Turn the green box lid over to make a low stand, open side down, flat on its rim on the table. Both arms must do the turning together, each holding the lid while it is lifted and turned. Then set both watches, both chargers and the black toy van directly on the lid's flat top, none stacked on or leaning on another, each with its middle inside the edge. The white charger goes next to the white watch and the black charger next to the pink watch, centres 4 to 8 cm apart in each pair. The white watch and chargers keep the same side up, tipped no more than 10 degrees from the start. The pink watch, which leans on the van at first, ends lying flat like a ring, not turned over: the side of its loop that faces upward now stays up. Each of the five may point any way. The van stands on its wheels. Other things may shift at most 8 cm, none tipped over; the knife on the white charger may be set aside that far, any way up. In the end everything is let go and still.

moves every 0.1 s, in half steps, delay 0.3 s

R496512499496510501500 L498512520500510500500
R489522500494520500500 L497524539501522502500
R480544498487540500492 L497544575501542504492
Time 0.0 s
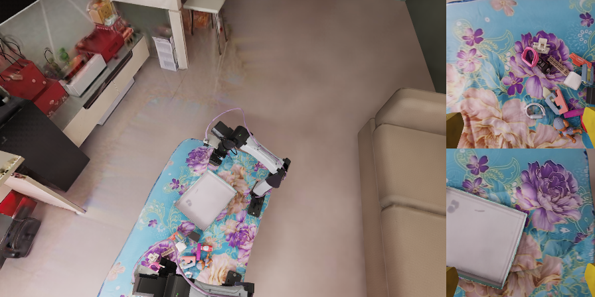C557 R490744397455588517534499594095 L437743259453587516532500595094

R470552498486556503492 L495554599503558508492
R463564503482570504490 L492556622505570513490
R458564506481580507494 L489554629508576516494
R455568512481586507491 L484554635509578518491
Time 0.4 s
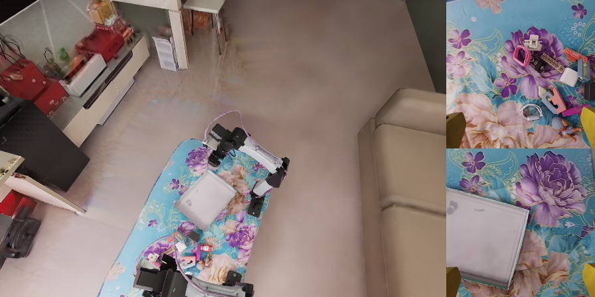C557 R489749396459590517543503590089 L436750266457588521543500590089

R453570510482588509494 L481558638508580516494
R455570510482590509491 L480564641507582514491
R457570509482590509494 L482568642509582514494
R457570509482590509491 L486566641511582513491
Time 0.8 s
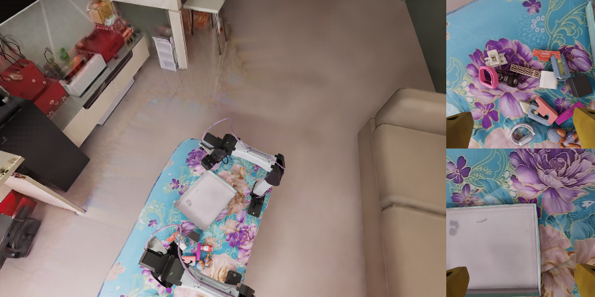C557 R484761395468593520571510570077 L436761285466587536573500568077

R458572506481588507494 L491566641511584513494
R459572504483588506491 L493566641511584513491
R460574501482588504494 L491560643512586515494
R462576501482588504491 L489550644516586516491
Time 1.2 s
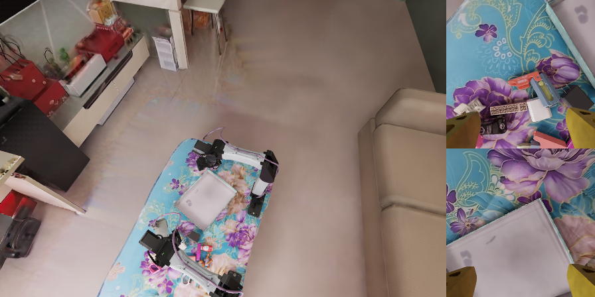C557 R476774395478595521594515530065 L434777308484586549596501529065

R464576500482586502493 L491548643515586514494
R465576498482586502490 L496552639515586512491
R464576496480586503494 L504558637512586509493
R466566493480578505493 L514556616508580504492
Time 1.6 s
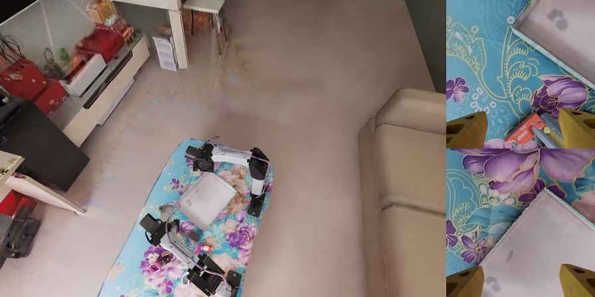C557 R470785395486597519598516493055 L432789327500585553600504494055

R466554493483570506500 L521552594506572500500
R472534493487554507500 L527538558503556497500
R477520495491540505500 L528524532500542494500
R484508497495526504500 L531512510499526490500
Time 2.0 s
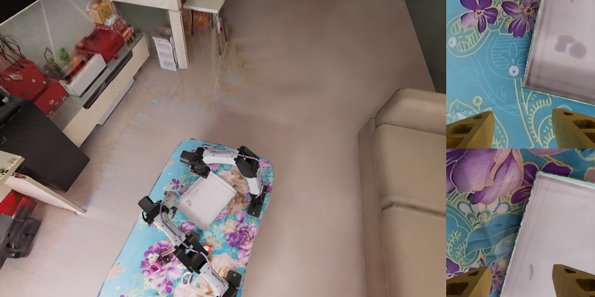C557 R466799394494599513587512451043 L428801352517583553587513452043

R490502497498514501500 L528504501499516490500
R495500498499508498500 L528504496498510488500
L525504498500508489500
L523502500500506489500
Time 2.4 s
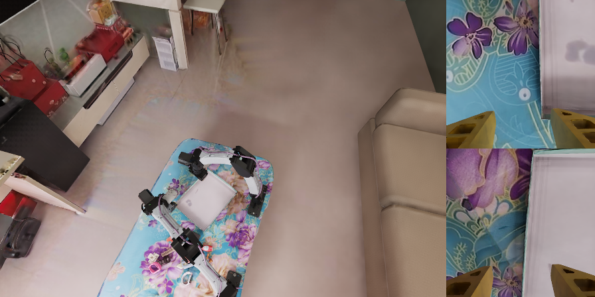C557 R463802394493599512578513439043 L428803357522583551579515441043

R501502496 L522502501500506489500
R501502496 L522504501500506489500
R503502497 L520502502500506489500
R505502496 L520502502501504491500
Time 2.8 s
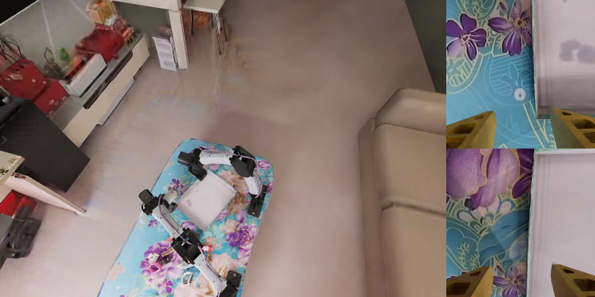C557 R462801395493599512576513437043 L428803356524583550578514439043

R505502496 L520502502501504491500
R505502496 L520506502500504489500
R505502496 L522506501500504489500
R505502496 L522506501500504489500
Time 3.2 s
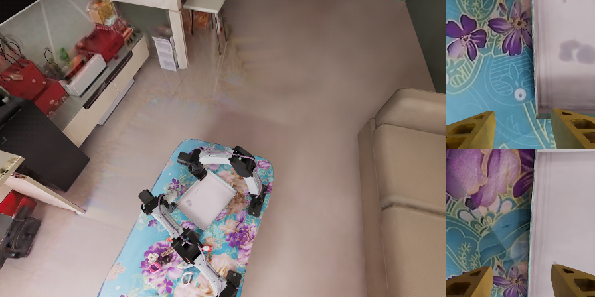C557 R462801394493599512576513437043 L428803356524583550578514439043

R505500496 L522506501500504489500
R504500499 L522506501500504489500
L522506501500504489500
L519506500499504490500
L516508498499504492500
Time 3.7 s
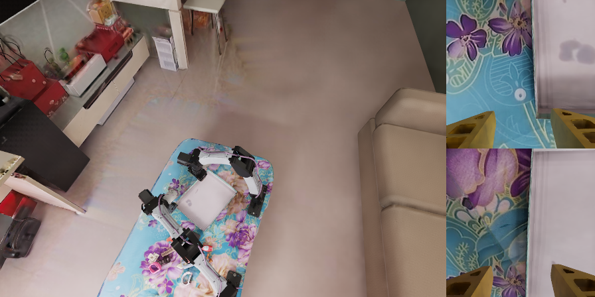C557 R462802394494599511576512437043 L428803356524583550578514439043

L510508499498502494500
L506506498
L503506497
L503506497
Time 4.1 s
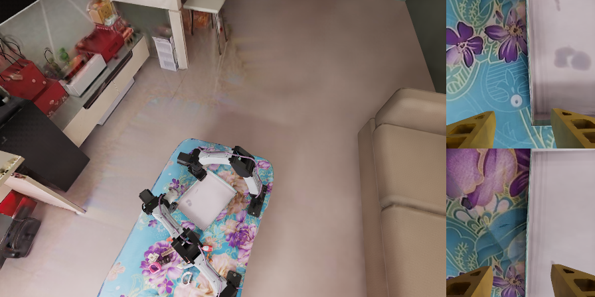C557 R462802394494599511576512437043 L430803357527582551578513438043

L504506499
L504506499
L504506499
R495500504506502511500 L498504505506502506500
R488502508513504519500 L492504513514502516500
R484502510518504527500 L488498519522502526500
R480492509523504534500 L477464531532502537500
R496488499523502534500 L486462515529500541500
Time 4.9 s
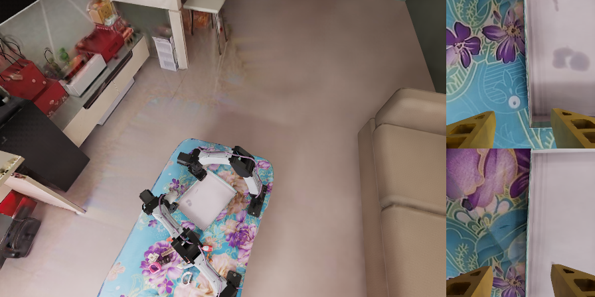C557 R462803394493599513576513436043 L431808356528582550578511438043

R511494490521500531500 L501476497520498533500
R513494489515500524500 L504476492514498527500
R496496499512500521500 L491484505509496520500
R475494513507500521500 L479490518507496519500
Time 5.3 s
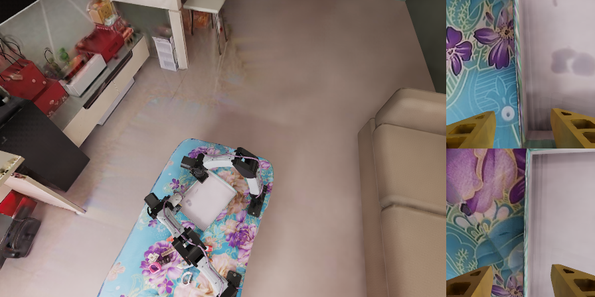C557 R464806393486597520574524437043 L434809357523579557575523438043

R474506516506500517500 L481502524505496515500
R482518515504500511500 L485512524502496512500
R491526512502500506500 L490520520501496508500
R497532510 L493528517498494505500
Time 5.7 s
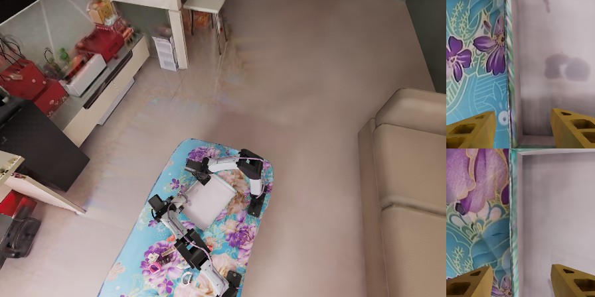C557 R464807392479595525572532439043 L436808358519577561573531439043

R499530509 L492530513497494503500
R500526511 L489528512497494503500
R500522511 L488526508497494503500
R501522510501500502500 L488528508495494504500
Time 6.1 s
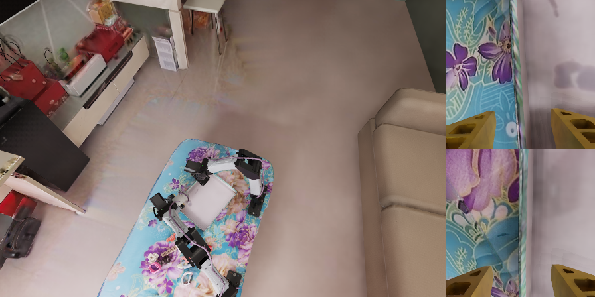C557 R463810393478594525572533439043 L437810361518576562571533439043

R503524509 L488532508494494502500
R503520509502500499500 L487530505494494502500
R505518507 L486528503492494503500
R505512507 L485528499493494505500
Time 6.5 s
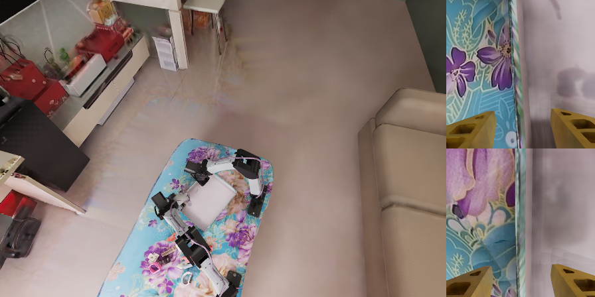C557 R462812393477594525571534439043 L437811362518576563571534439043

R503508508 L484526497493494505500
R505508507 L484526497493494505500
R505508507 L483526495493494505500
R505508507 L483526495493494505500
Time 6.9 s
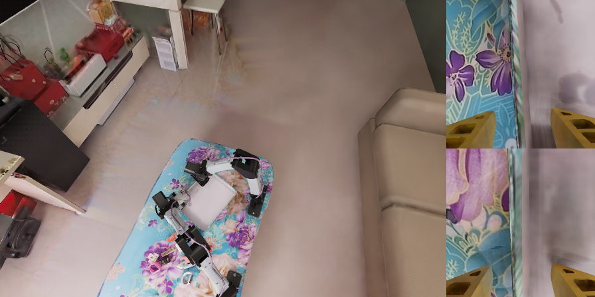C557 R462814394478594525572533438043 L438811363519576563571533439043

R506508506 L484526497493494505500
R506508506 L484526497493494505500
R506508506 L483526495493494505500
R506508506 L483526495493494505500
R506508506 L483526495493494505500
R506508506 L483526495493494505500
R504506505 L483526495493494505500
R501502504 L483524495493494505500
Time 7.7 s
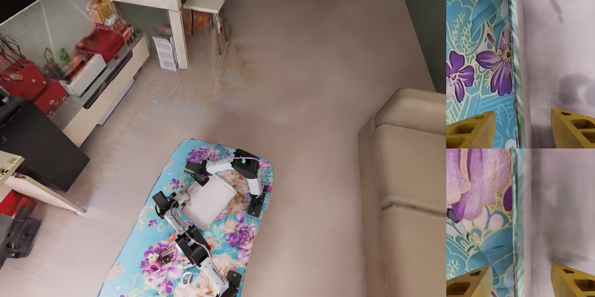C557 R462814394478594525571533438043 L438811363519576563571534439043

L483524495493494505500
L485524495493496505500
L487522494493496505500
L489522493495496504500
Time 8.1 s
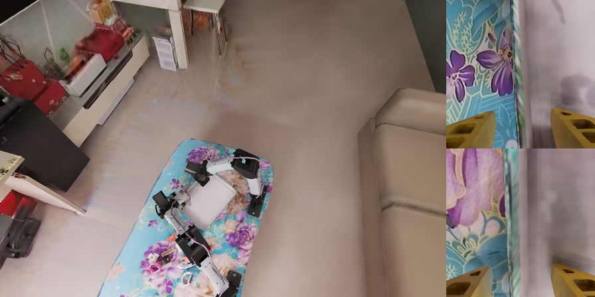C557 R463815394478594526571533438043 L438812364518576563572533439043

L489522493494496502500
L491522493494498502500
L491522493494498502500
R511502496492498490495 L495530480479494501500
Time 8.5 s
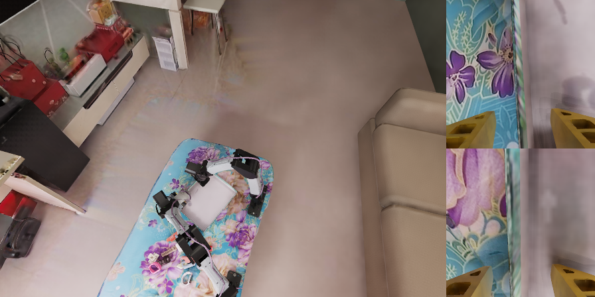C557 R463815394478594526572534439043 L438812364517576563572534439043

R520506491485498482495 L498536469466490499500
R519504489485498482500 L497536467466490499500
R505502490483500483495 L498532465460490501493
R497500492484500484495 L501526466458490500493
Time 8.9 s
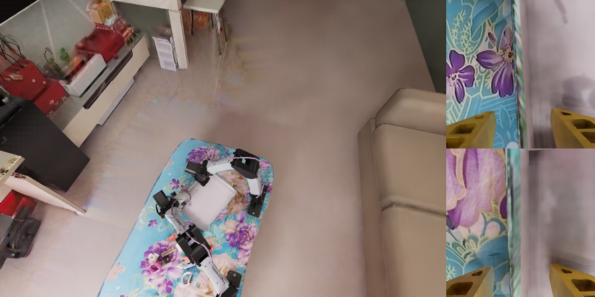C557 R464815395480595525572531438039 L438813364517578560572532439043

R492498494485500488495 L498518475460490501493
R494498494487500492500 L494506483469492502500
R497496491489500493500 L494500489476492504500
R497498491490498495500 L493498492480494505500
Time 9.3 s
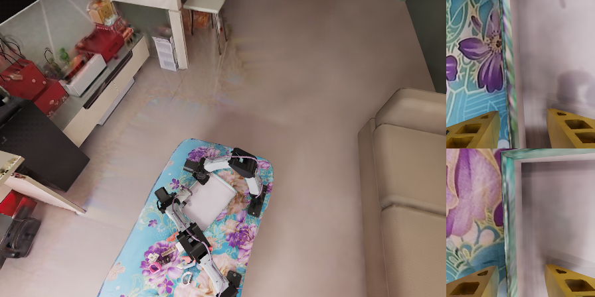C557 R464815395486597521574524437034 L438815363514586550573524437036

R495498491492498496500 L492496496484494503500
R497498491493498498500 L494494502489496504500
R495496491493500498500 L496492501492496503500
R494496489494500500500 L499492498
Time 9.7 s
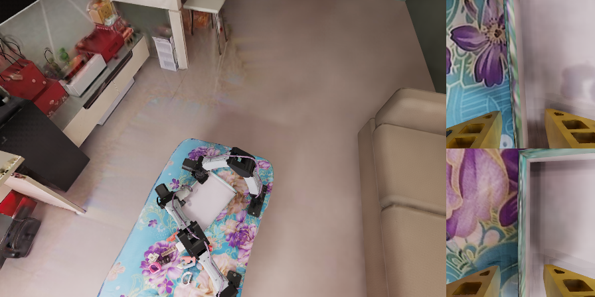C557 R463815396488598519574521436032 L436816363512591541574519436033

R495496491494500500500 L499492498
R493496492 L499492498
R493496492 L499492498
R493496492 L499492498
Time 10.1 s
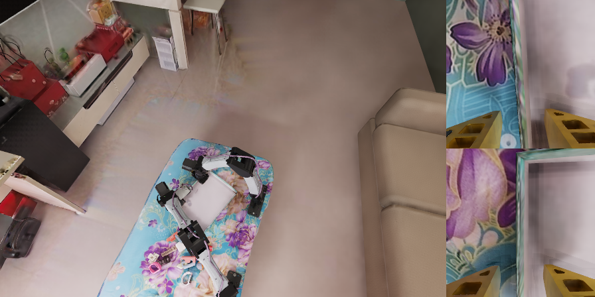C557 R464815396489598518574521436032 L436816363510592538574518436033

R493496492 L499492498
R493496492 L499492498
R495498493 L500492500
R498500494 L501492502
R501502496 L501492502
L501492504
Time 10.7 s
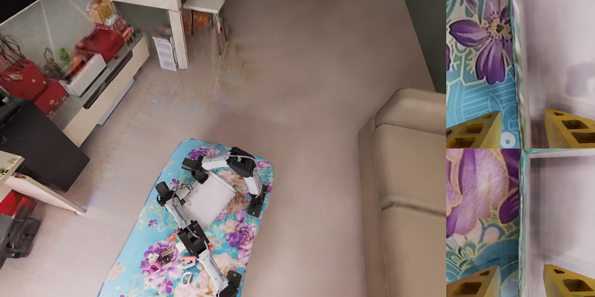C557 R463815395488598517574520436032 L436816363510592537575518436033

L501492504
L501492504
L501492504
L502492506
L501492504
L502492506
L502492506
L502492506
L502492506
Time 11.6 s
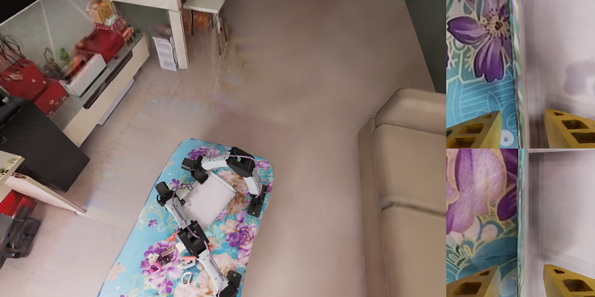C557 R463815395489598516574519436032 L436816362510593536575517436033

L501492504
L501492504
L499492504
L499492504
L499492504
R500500500500500500494 L499492504504500501494
R500500500500500500494 L499492504504500499494
R500500500500500500487 L499494504502500499487
R500500500500500500487 L501494504502500499487
R500500500500500500488 L501494502502500499487
R500500500500500500491 L503498501502500499490
R500500500500500500492 L503498501502500499492
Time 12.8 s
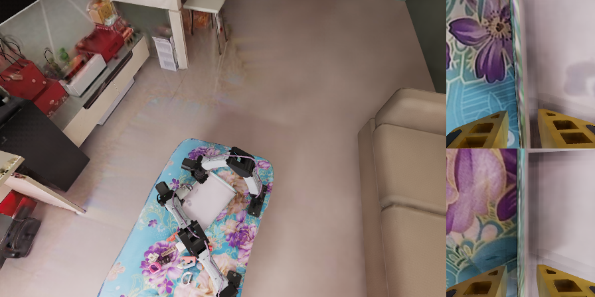C557 R463815395489598516574519436018 L436815363509593536575517436020

R500500500500500500495 L501498502503500501495
R500500500500500500495 L501498502503502501495
R500502500500500500495 L499498503503504503495
R500502500500500500504 L499498503503504503504
